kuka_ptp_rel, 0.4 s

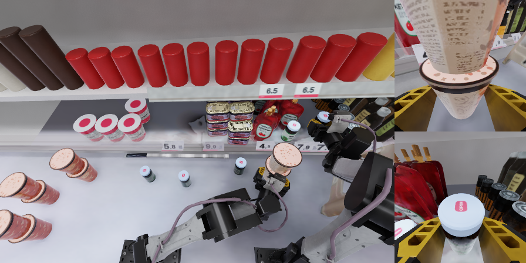R joints -31 112 52 46 -30 -7, 475 -418 108, 98 0 -20, 0 -100 -2, 44. L joints -68 152 72 73 -42 -3, 305 -241 -32, 89 -45 -9, -45 -89 -4, 76. Camera 26 9 700, 56 10 -82, 5 -100 -8

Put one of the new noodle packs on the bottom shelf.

R: PTP_REL {A1 -6.71, A2 -10.44, A3 -13.19, A4 1.76, A5 -6.05, A6 -1.51}
R: GRIP(37.9)
L: PTP_REL {A1 1.35, A2 -21.52, A3 -23.03, A4 1.78, A5 -1.39, A6 0.20}
L: GRIP(70.5)
